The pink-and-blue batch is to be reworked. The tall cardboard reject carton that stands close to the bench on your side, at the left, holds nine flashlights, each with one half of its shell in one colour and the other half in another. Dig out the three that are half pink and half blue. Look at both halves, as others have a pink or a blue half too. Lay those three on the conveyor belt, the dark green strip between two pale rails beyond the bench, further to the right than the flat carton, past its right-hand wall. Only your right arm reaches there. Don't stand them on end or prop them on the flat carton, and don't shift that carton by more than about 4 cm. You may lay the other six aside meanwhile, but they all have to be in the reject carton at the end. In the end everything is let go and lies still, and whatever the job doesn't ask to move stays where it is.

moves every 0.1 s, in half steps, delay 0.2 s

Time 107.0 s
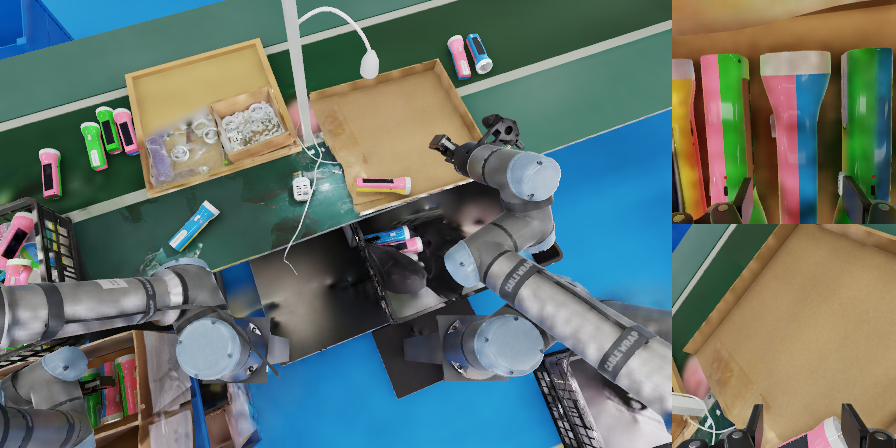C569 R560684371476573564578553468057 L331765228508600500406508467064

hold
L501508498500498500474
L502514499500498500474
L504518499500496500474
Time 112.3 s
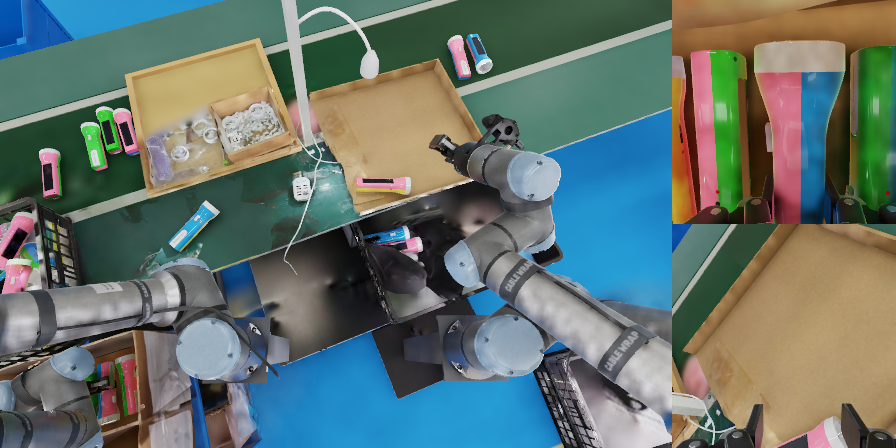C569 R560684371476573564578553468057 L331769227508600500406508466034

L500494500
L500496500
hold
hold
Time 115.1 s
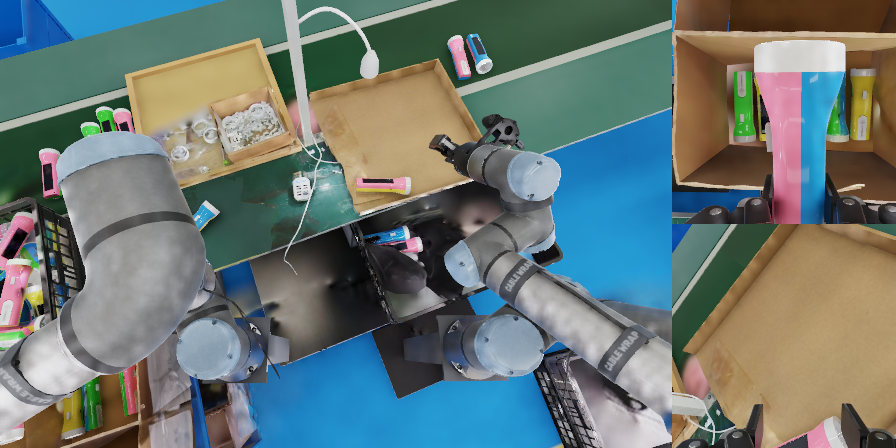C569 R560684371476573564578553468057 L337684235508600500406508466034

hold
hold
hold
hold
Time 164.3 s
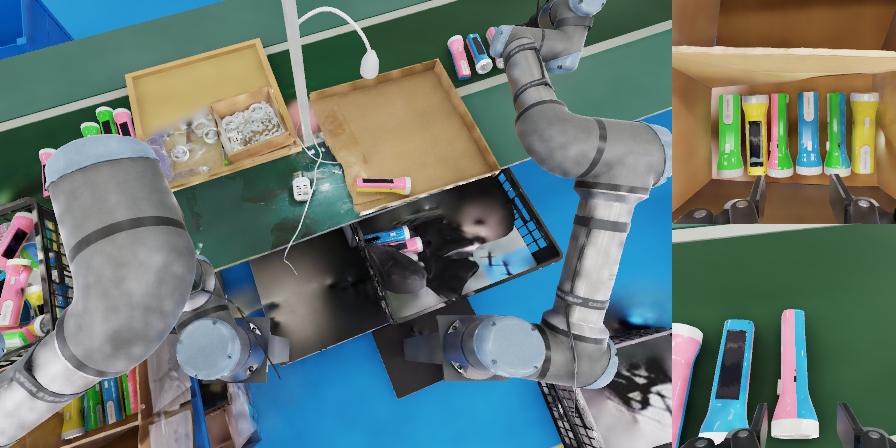C569 R644708496497581558599494514051 L339701229508599489406503465047

hold
hold
hold
hold
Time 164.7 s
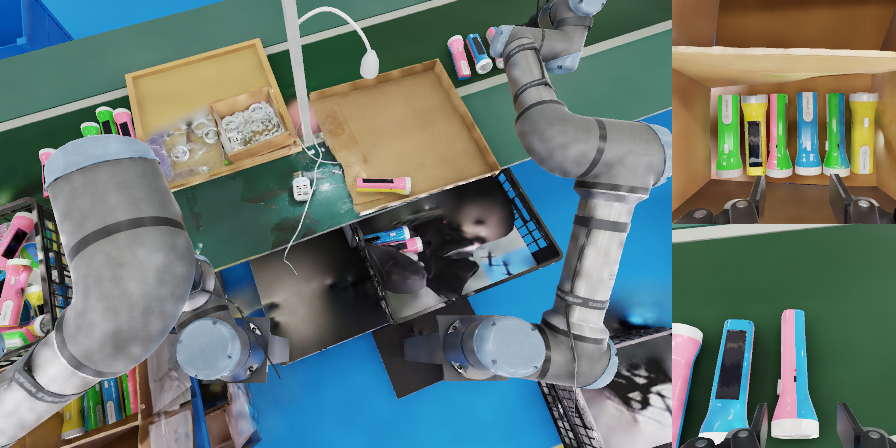C569 R644708496497581558599494514051 L339701229507599489406503465047

hold
hold
hold
hold
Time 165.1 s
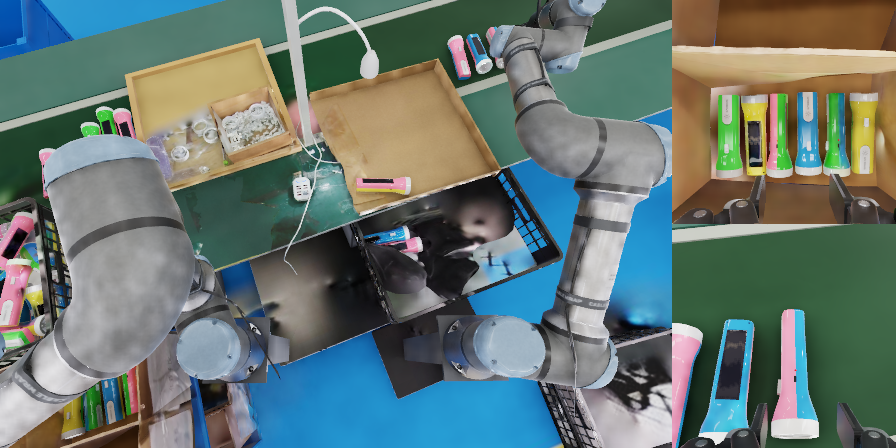C569 R644708496497581558599494514051 L339701229508599489406503465047

done
